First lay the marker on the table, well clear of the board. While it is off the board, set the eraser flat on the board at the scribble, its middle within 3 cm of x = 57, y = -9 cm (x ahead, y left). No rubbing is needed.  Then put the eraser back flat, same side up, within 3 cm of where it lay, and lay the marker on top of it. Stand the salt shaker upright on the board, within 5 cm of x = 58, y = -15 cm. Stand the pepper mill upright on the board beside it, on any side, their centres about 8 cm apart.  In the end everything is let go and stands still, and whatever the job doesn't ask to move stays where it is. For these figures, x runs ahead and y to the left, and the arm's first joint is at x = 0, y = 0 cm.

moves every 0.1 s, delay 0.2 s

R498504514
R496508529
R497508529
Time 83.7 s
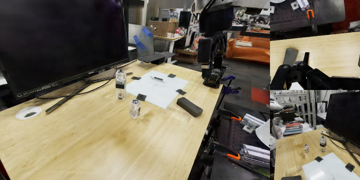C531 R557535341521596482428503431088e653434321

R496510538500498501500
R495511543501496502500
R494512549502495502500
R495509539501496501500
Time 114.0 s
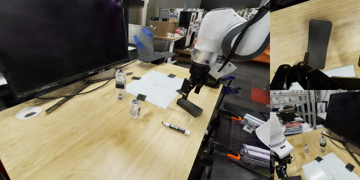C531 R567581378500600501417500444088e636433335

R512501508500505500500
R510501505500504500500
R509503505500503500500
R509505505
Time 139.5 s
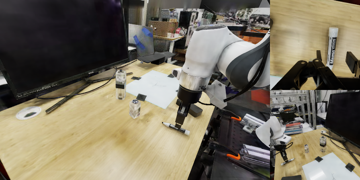C531 R547592347500600500450500413050e617436338

R494515502
R494515503
R494515503
R493515503
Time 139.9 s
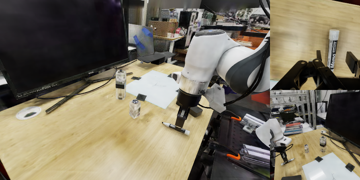C531 R547595347500600500450500413050e614437339

R493514502
R493512502
R493510501
R493508501
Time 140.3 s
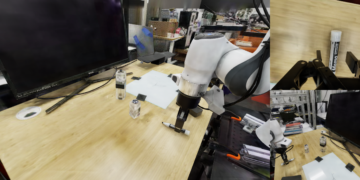C531 R548596347500600500450500413050e612438340

R493507501
R493506501
R493506501
R494506500
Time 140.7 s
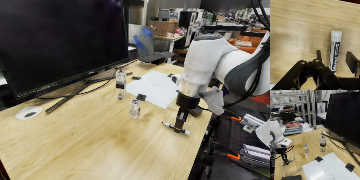C531 R547597347500600500450500414050e611438340

R495505499
R497504499
R499502499
hold
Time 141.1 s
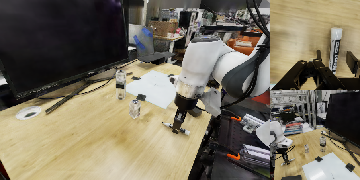C531 R546598348500600500449500414050e609439341

hold
R501498501
R501498501
R501498501
R501498500
R501498500
R501498500
R501498500
R501498500500500500460
R501498500500500500460
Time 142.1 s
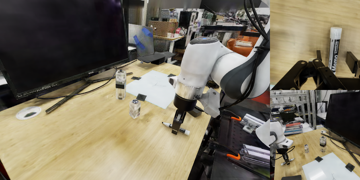C531 R546599347500600500449500414050e608440342

R501498500500500500460
R502499500500500500464
R502499500500500500474
R503500500500500500483
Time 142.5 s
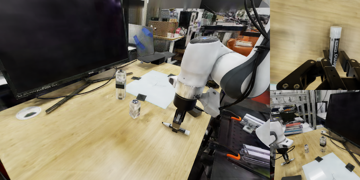C531 R545599347500600500449500414022e608440341

R502500500500500500485
R502500500500500500485
R501500500500500500485
hold
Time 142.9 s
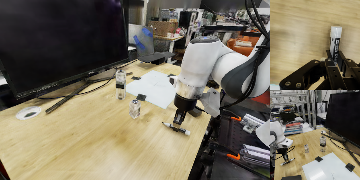C531 R546599347500600500449500414017e608440341

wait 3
R500486501
R501473502500501500490
R508457511499507500490
R517446521499512499490
R526452531500515499490
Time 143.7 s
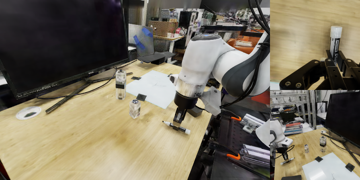C531 R545597347499600500448500414017e610439341

R532462536500515499490
R534473537500515499490
R535485538499515499490
R534492538499516499490
